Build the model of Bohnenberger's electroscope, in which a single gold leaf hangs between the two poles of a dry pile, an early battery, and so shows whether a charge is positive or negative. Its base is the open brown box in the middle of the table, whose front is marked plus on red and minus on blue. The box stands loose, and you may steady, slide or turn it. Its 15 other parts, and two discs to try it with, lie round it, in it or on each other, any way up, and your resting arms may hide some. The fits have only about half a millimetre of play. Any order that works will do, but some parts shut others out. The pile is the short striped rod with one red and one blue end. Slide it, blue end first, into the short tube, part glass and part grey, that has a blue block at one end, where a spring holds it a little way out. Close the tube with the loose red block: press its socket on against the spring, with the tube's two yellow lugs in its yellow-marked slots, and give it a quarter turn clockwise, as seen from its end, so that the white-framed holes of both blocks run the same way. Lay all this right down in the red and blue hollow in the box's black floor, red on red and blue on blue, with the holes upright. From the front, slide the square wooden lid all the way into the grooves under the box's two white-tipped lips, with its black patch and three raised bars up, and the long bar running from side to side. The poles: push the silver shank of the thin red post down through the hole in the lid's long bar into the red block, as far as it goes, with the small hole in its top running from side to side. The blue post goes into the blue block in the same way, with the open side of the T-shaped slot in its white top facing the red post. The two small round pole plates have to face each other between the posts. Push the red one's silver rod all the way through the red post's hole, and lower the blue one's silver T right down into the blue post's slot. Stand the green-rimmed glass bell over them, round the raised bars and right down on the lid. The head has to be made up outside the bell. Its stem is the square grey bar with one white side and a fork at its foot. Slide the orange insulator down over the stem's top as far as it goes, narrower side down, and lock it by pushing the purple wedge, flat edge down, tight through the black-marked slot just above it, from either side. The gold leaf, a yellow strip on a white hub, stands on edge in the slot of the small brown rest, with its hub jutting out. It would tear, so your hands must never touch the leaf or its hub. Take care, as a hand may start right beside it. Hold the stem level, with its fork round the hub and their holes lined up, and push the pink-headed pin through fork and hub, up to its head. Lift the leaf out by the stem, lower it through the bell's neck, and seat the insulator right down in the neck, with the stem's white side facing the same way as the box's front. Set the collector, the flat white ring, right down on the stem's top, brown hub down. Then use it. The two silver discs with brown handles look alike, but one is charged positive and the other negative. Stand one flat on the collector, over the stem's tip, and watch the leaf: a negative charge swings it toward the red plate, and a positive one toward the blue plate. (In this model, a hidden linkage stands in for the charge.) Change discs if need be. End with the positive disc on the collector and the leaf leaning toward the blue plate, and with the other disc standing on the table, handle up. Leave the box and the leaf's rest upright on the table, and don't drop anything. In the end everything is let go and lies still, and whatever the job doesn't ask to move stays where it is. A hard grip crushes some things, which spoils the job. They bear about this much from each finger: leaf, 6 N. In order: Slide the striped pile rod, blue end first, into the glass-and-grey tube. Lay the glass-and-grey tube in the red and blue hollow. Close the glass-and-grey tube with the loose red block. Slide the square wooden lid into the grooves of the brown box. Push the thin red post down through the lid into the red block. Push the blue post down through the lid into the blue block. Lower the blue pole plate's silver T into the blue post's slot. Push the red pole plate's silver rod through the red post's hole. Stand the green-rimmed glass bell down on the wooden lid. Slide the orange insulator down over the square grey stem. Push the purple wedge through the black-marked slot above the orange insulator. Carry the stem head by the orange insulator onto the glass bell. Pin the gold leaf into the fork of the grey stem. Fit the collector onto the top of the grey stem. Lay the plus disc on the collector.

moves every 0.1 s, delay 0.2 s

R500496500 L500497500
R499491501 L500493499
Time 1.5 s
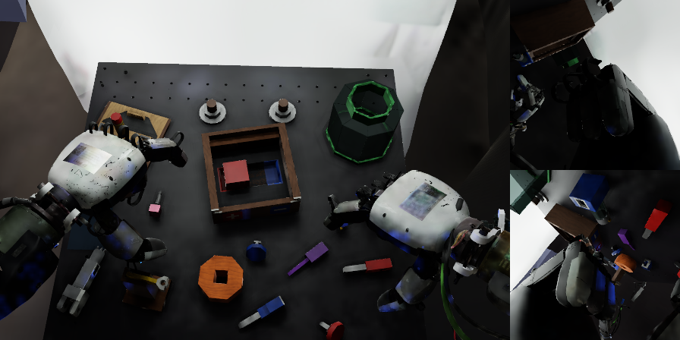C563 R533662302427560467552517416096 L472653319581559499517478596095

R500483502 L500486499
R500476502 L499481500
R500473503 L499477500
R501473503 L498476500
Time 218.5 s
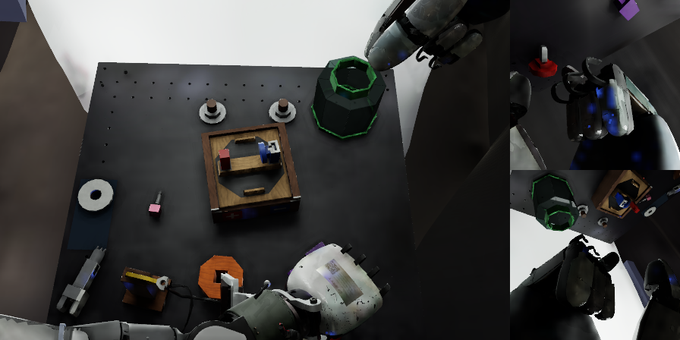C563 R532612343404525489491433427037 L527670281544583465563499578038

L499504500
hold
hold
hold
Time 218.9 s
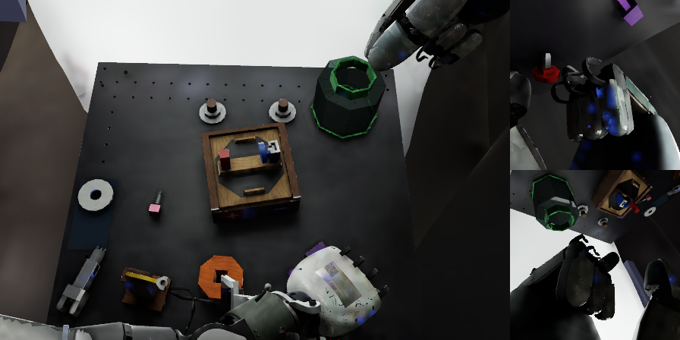C563 R532612343404525489491433427037 L526672281544583465563500578038

L500501501500500499496
L500502500
L499503501500500500492
L500502500499500500494
L500501500500500500492
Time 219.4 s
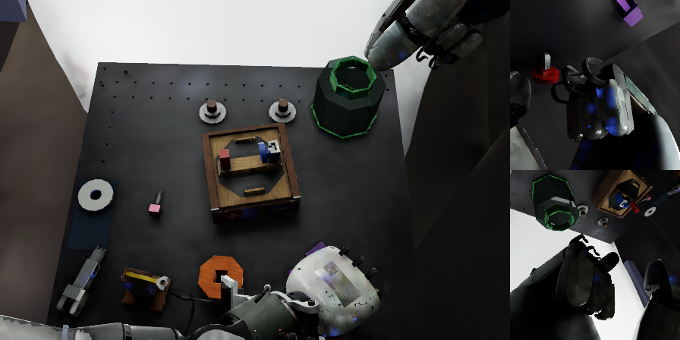C563 R532612343404525489491433427037 L526672282545583465562499578037

L501500500500500500494
hold
L501500499
hold
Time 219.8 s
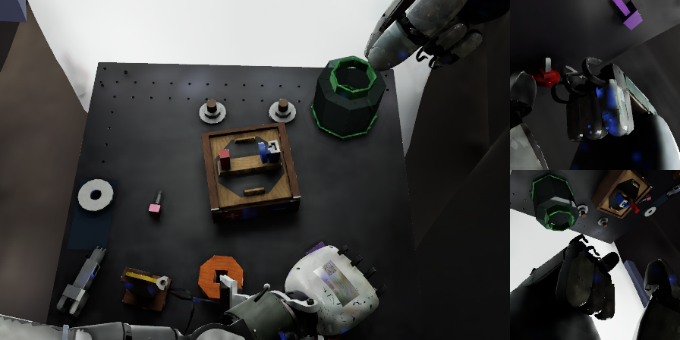C563 R532612343404525489491433427037 L526673282544583465562499578030

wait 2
L500500500500500500473
L500500500500500500473
L500500500500500500479
L500500500500500500479
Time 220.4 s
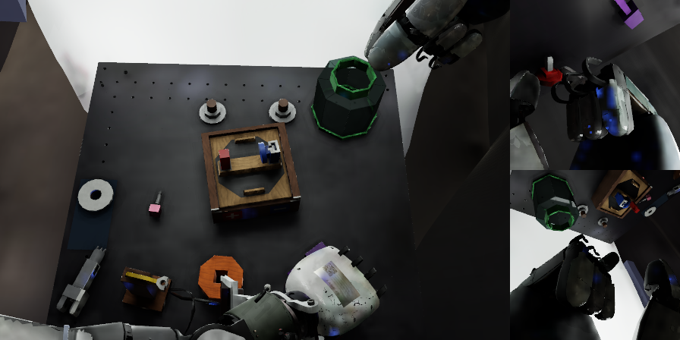C563 R532612343404525489491433427037 L526673282544583465562499578025

L500500500500500500479
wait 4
L500496500
L500492500
L499482503501499500490
L497472507503498499490
L492462520506494499490
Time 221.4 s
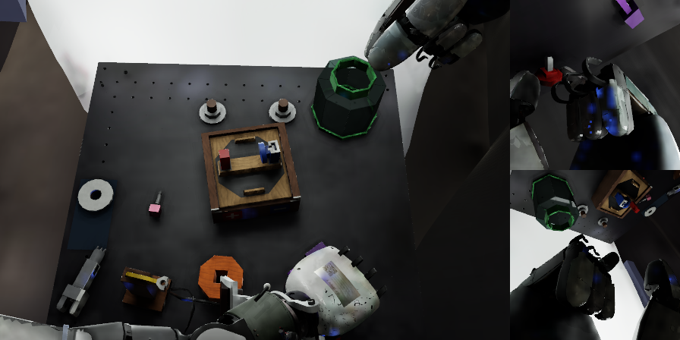C563 R532612343404525489491433427037 L526672281544583465562500578025

L485457530509490500490
L480457540511487502490
L477459544511485503490
L479467541508485504490
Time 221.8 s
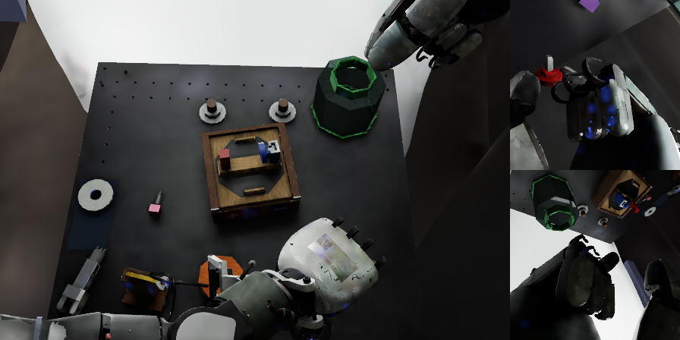C563 R532612343404525489491433427037 L523659289546585475556494583025

L482474537506487504490
L484479533505488503490
L490487522503492502490
L489490523502491504490
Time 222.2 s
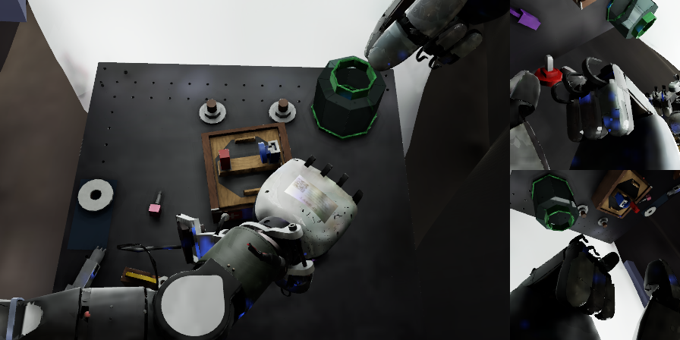C563 R532612343404525489491433427037 L516648303544589492541488590025

L487491527501489506490
L487489531502488506490
L487491532501487506490
L486496533499486508490
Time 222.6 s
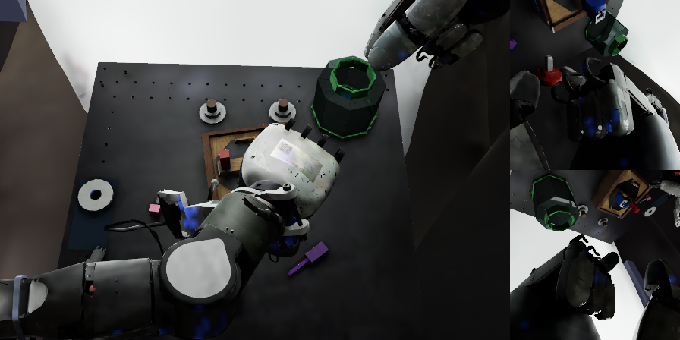C563 R532612343404525489491433427037 L511644313538592500529488595025

L490497526499489506490
L491500527497488506490
L489503528496487508490
L493502522497490506490
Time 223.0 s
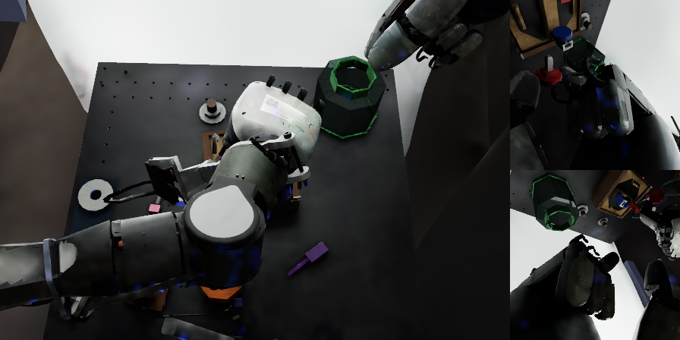C563 R532612343404525489491433427037 L505643325528596505514491599025

L495503519497490505490
L496506516496490506490
L496508517496490506490
L499504510498494503490
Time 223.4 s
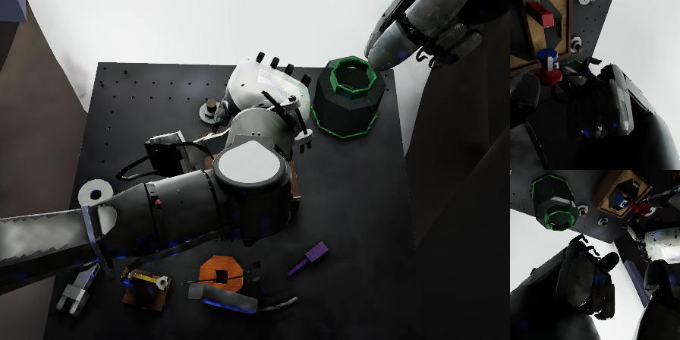C563 R532612343404525489491433427037 L501645333519598503500497600025

L501505506499496502490
L500508504498497502490
L500509504498497502490
L499509503498497502490
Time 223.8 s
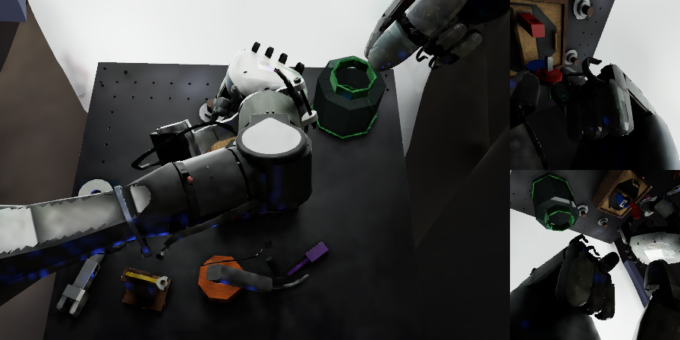C563 R532612343404525489491433427037 L500647337514599502492499600025

L499508503498497502490
L500508501
L500508500
L500508499
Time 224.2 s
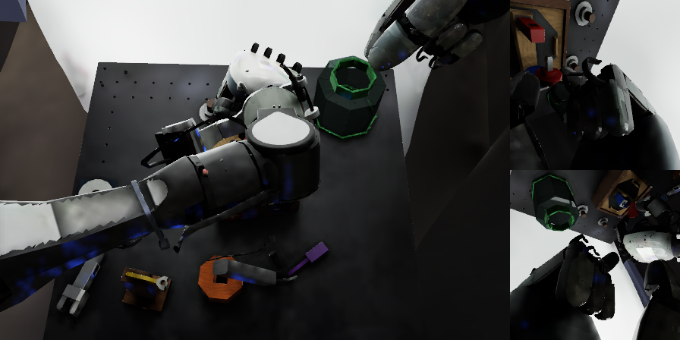C563 R532612343404525489491433427037 L500650339512599500487501599025

L500505500
hold
hold
hold
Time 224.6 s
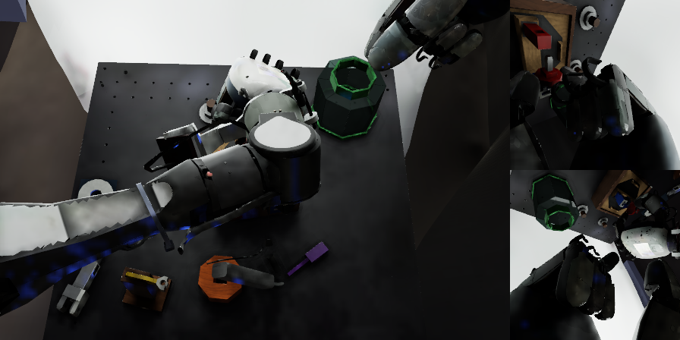C563 R532612343404525489491433427037 L499652338511599500487502599025

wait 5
L500503499501500501490
L500505499
L500507498501501501490
L500507498
L500507498501500501490
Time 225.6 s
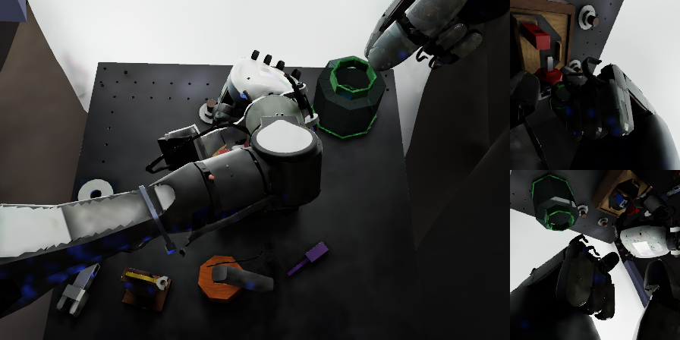C563 R532612343404525489491433427037 L500653338511599501487500599025

L500507498501500501490
L501507498501500502490
L500507498
L501505498
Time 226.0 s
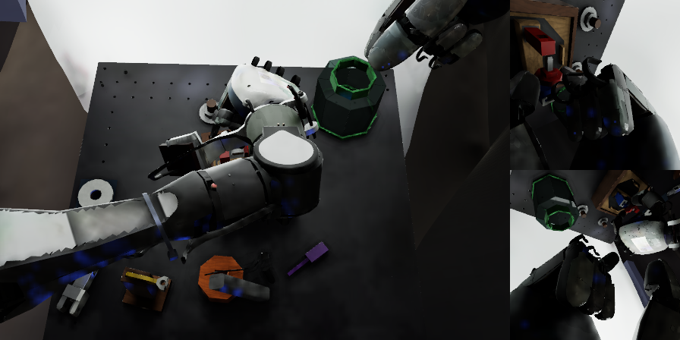C563 R532612343404525489491433427037 L499656338509600503488498599025

L500502499
hold
hold
hold
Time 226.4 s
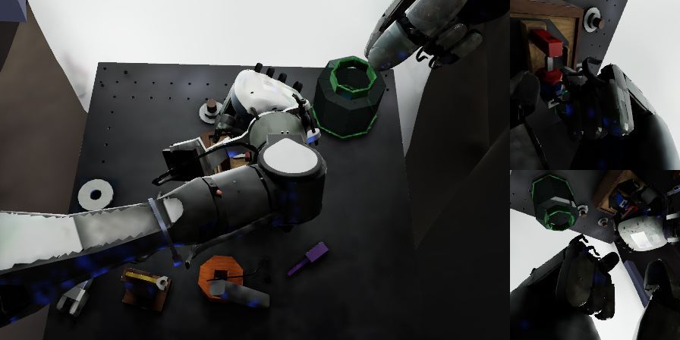C563 R532612343404525489491433427037 L500657338508600503488498599025

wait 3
L499499501
L499498501500499500490
L496499501
L494500500
L495500499
L495500499
L496500499
L496500499
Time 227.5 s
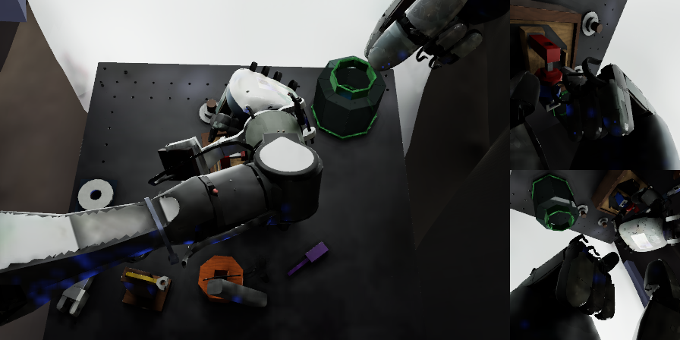C563 R532612343404525489491433427037 L498657338508600503487498599025

L497500499
L498500499
hold
hold
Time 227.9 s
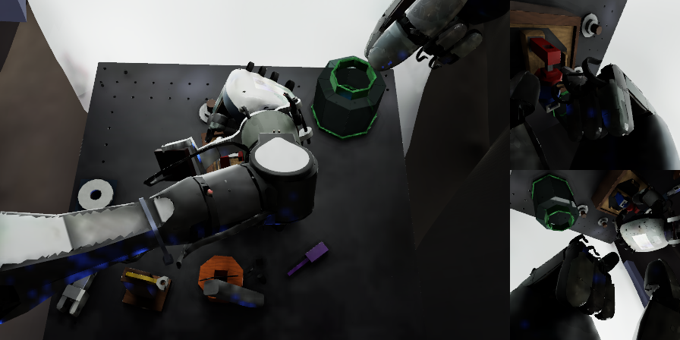C563 R532612343404525489491433427037 L497657338508600503487498599025

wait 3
L499500500
L498500499499501499490
L497499499
L494499499
L493501499
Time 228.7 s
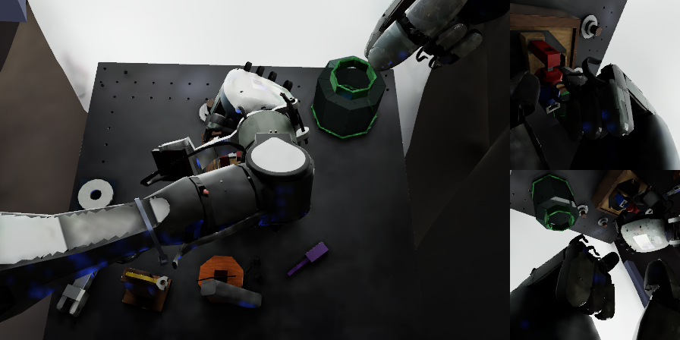C563 R532612343404525489491433427037 L497657338509600503487498599025

L493501499
L493501499
L496500499
L498500499
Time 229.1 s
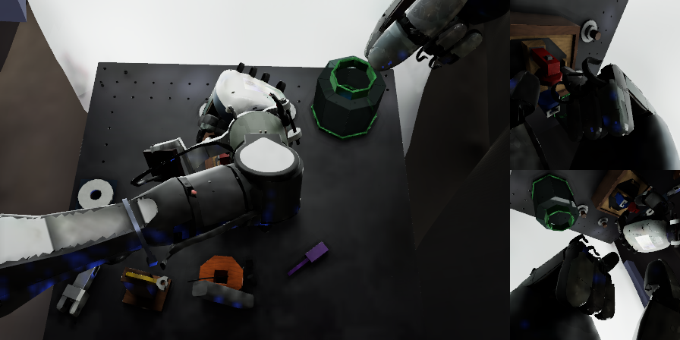C563 R532612343404525489491433427037 L495657337509600502487499599025

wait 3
L498501500
L497501500
L497501500500500501514
L497501500
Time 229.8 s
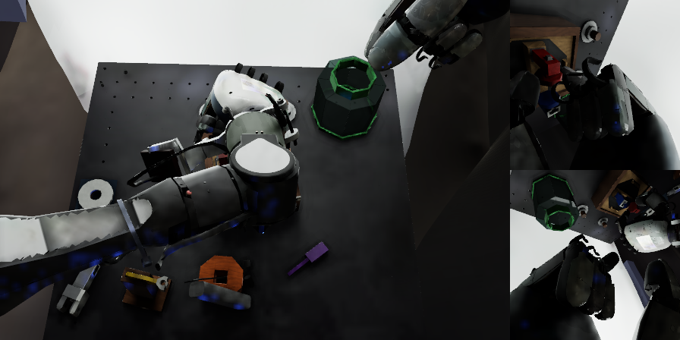C563 R532612343404525489491433427037 L494657337510599502488499599025

L497501499499500501496
L498501499499500500492
hold
hold
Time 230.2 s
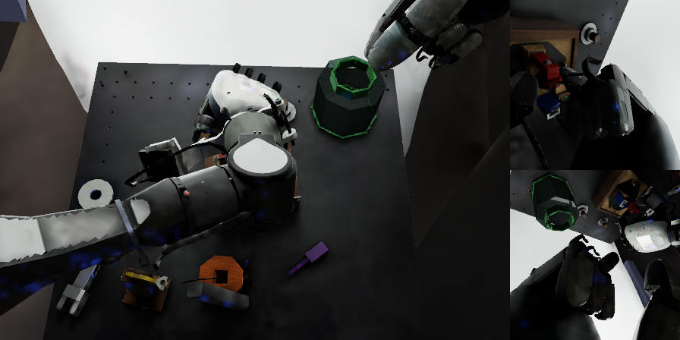C563 R532612343404525489491433427037 L493657337509600502488499599026

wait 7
L500500500500500500505
L500500500500500500505
hold
hold
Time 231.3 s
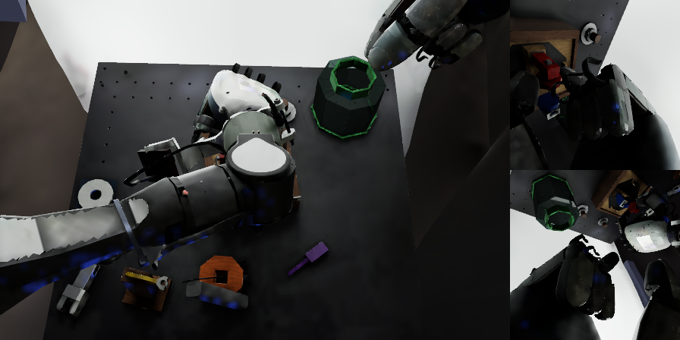C563 R532612343404525489491433427037 L493657337509600502488499599025

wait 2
L500500500500500500508
L500500501500500500508
L500500501500500500514
L500500501501500500513
L501500500501500500510
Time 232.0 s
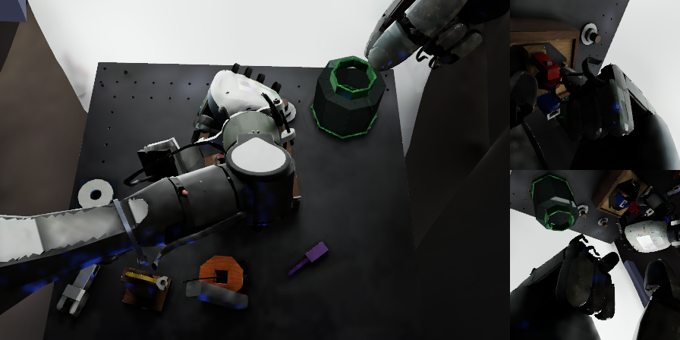C563 R532612343404525489491433427037 L493657337509600502488499599028

L501500500500501501507
L500500500500500501506
L500500500500500500505
R500503502502499498537 L500497501
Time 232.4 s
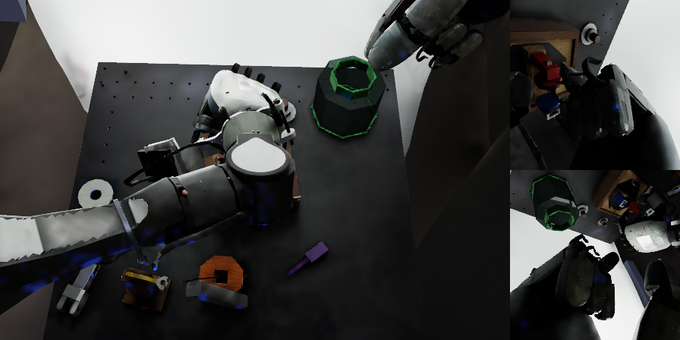C563 R532612343404525489491433427037 L493657337509600502488499599035

R500506504505497496537 L500493502
R500511508509495491529 L501485501
R499514511512494488517 L501479501
R499517512512492486511 L499477502501503499500
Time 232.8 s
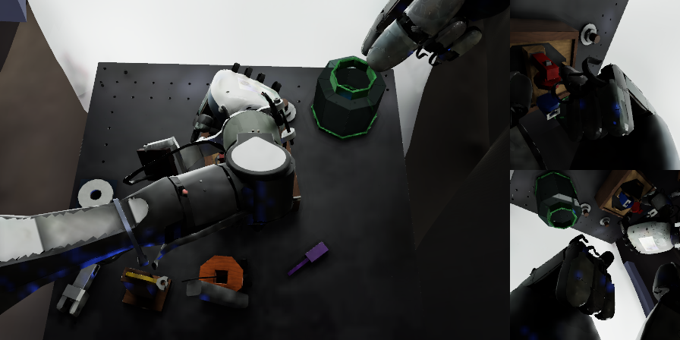C563 R532613345405528488490436423060 L493656337509600502488499599036

R496517511512491486507 L498479501501506499500
R496516511512491486505 L494486500501512498500
R496517511512490486505 L492490499501517498500
R496517511512490485500 L489494498501519498500
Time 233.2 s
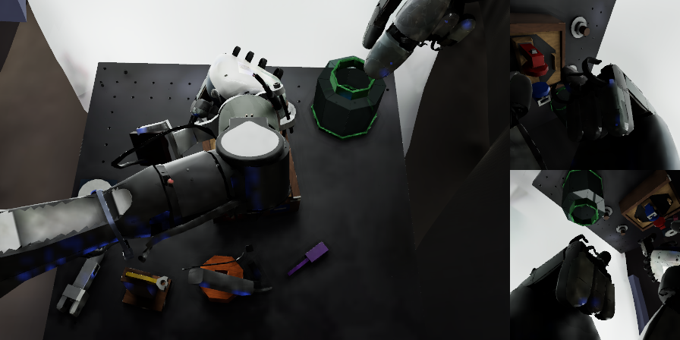C563 R533618349413548486488452413069 L493649337509600502494499600036

R495517511512490485500 L487496497502519498500
R495517510511489486500 L486497497503519499500
R495517510511488486500 L485498497503519499500
R496518511511489486500 L484499497503519500500
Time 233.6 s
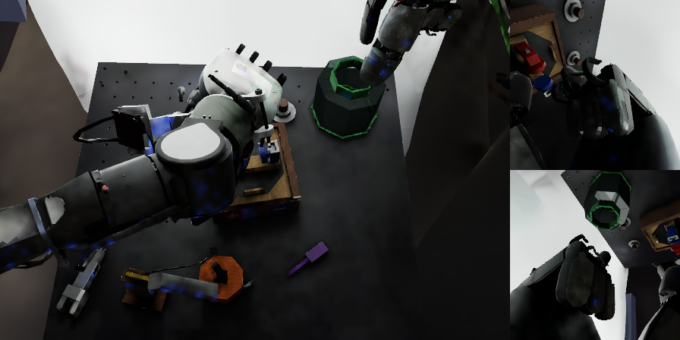C563 R534624354427567485491468406070 L491646336512599501521496598036

R496518511510489486500 L484499497504519500500
R495518510510488485500 L484500497504518500500
R495518510510488485500 L485500496504518500500
R495518510509487486500 L485501497505518500500
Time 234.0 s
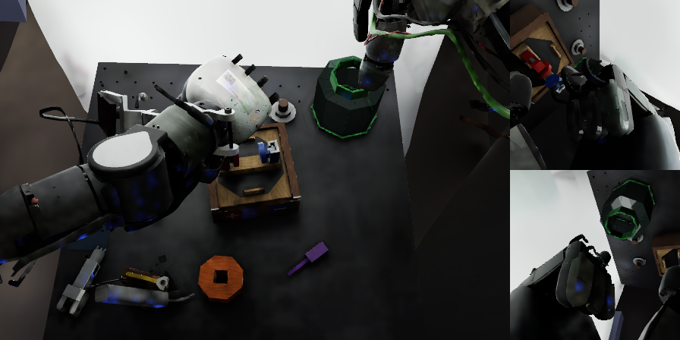C563 R534630359444582486500483401070 L487646335512599503546492588036

R496519511509487486500 L485502497506519500500
R496519511509488486500 L484503496506519500500
R496520511508487486500 L483503496506518500500
R495522508506489488500 L483504497507518501500
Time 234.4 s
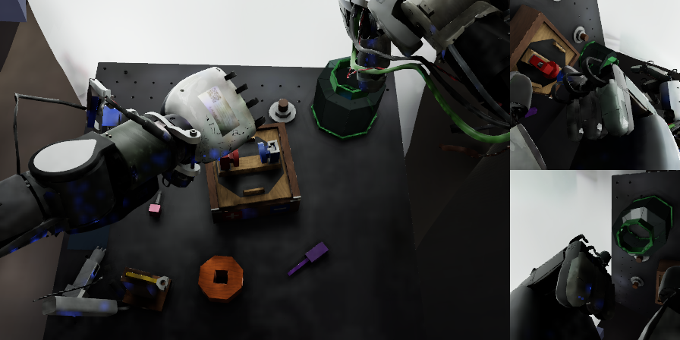C563 R534636364464593490513494401071 L484646334514599507568486572036

R495523507505492491500 L482505498507517501500
R498521503503495495500 L484506498506517500500
R499517501 L484506498507518500500
R500510500 L484507498508518500500
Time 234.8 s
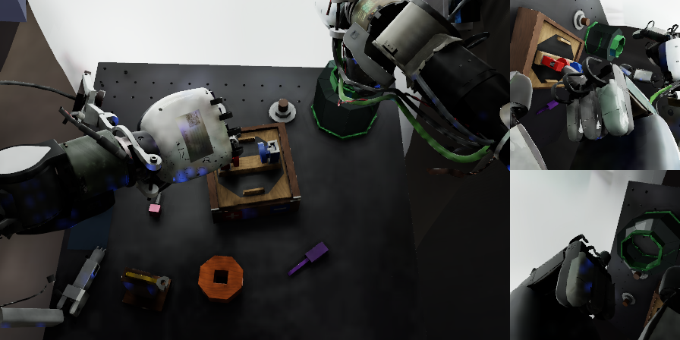C563 R534643367479598494526500403071 L480648332516598513584480550036

R500505500 L484508497507517499500
R499502500 L484510497507517499500
R499502500 L484510498507517499500
R499502500 L485512498507517498500
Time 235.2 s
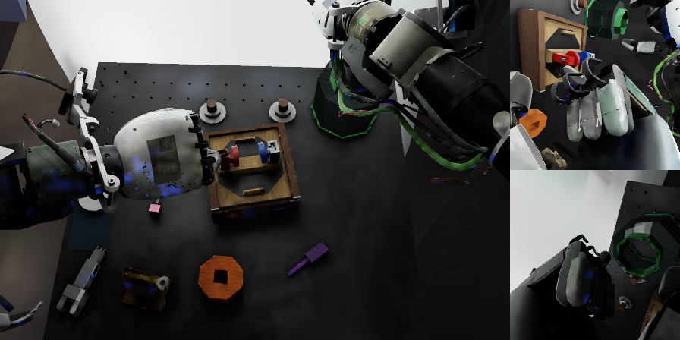C563 R534646367480598494527500404071 L475650331520596519594475524036

R499502500 L488512498507518497500
L492510498504511498500
L494509499503508499500
L496508498504509498500
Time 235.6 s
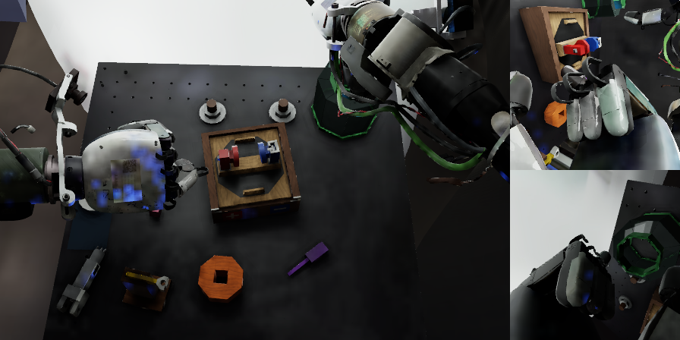C563 R533647367480598494527500404071 L469653331528593523596471501036

L497509498504509498500
L495509499503508499500
L498506499501505499500
L498506499502504499500
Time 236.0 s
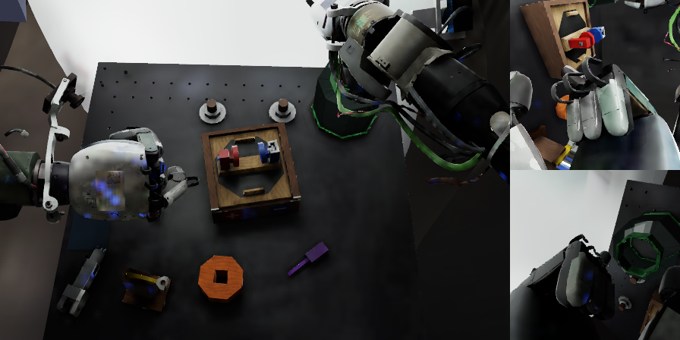C563 R533647367480598494527500404071 L467656330533591525594469489036

L498507499503505498500
L498507498502505499500
L499504499500503499500
hold
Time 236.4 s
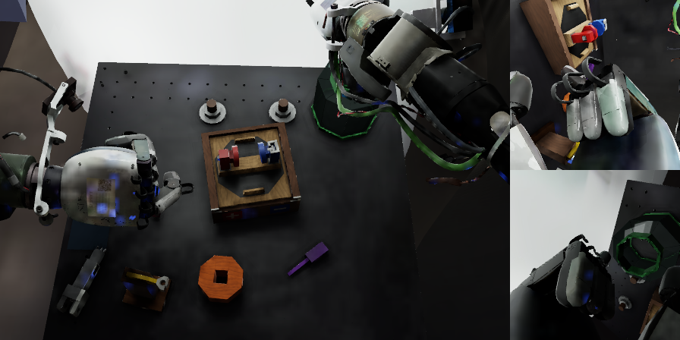C563 R533647367480598494527500404071 L466658329536590525593468481036

hold
hold
hold
R501503500
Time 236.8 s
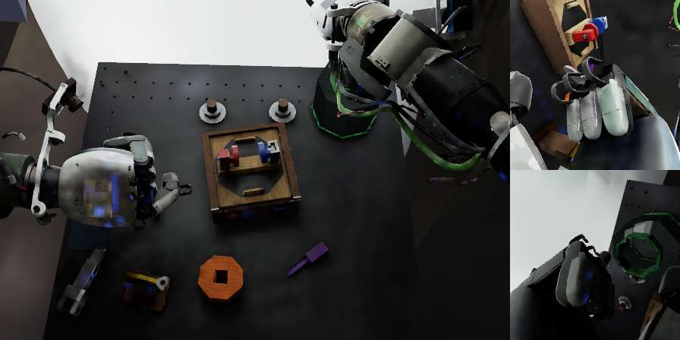C563 R533647367480598494527500404071 L466658329537590525592467480036

R501506500500501500500
R502506500
R502506500499501499500
R501506500
R500505500
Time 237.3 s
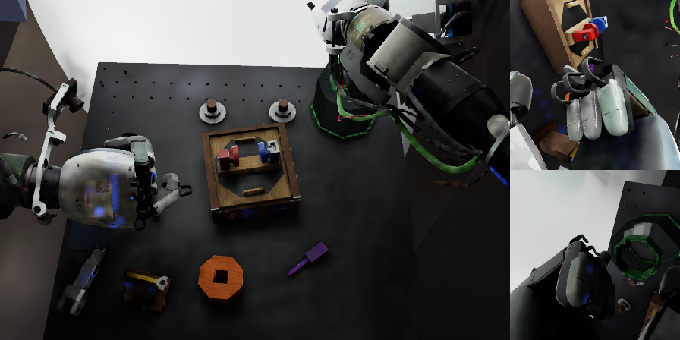C563 R534649367480598494526499403071 L466658329537590525592467480036

R500505500
R500505501
R500505500
R500506500
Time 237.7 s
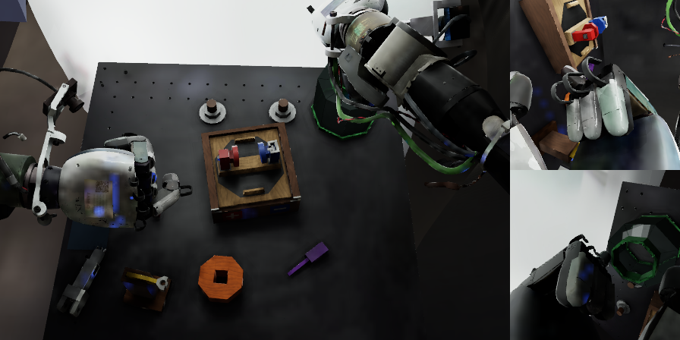C563 R534650367480598494526499403071 L466658329537590525592467480036

R500504500
hold
hold
hold
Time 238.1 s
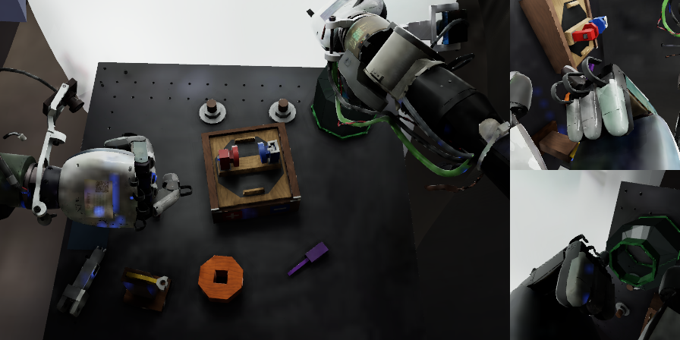C563 R534652367481598494526499403071 L466658329537590525592467480036

R500501499500501500495
R500502499500501500495
R500502500500500500493
R500502500500500500494
R500502499500500500492
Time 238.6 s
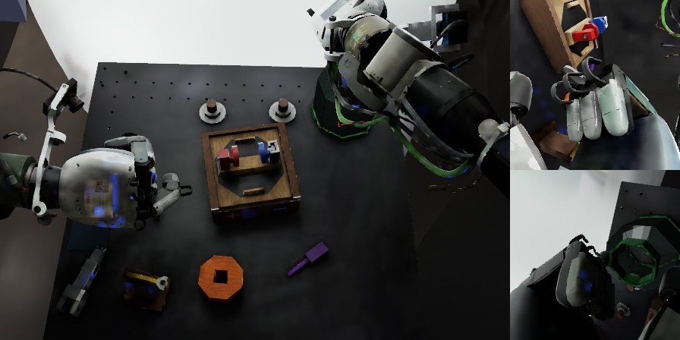C563 R534652368480598494525500403070 L466658329537590525592467480036

R500502499500500500494
R500502499
R501502499
R501502499
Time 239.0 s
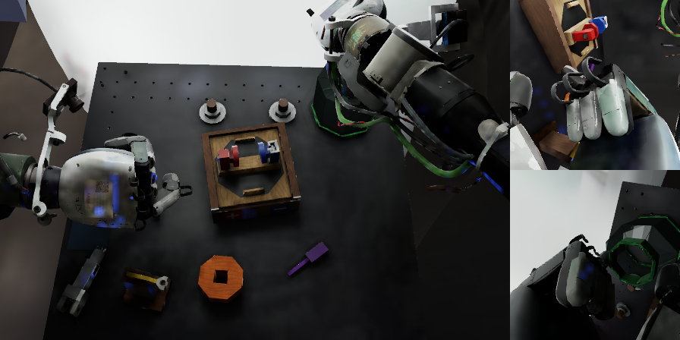C563 R534652368481598495526500403062 L466658329537590525592467480036

R501501499
R501501499499500500460
R501501499499500500460
R500501499499501501460
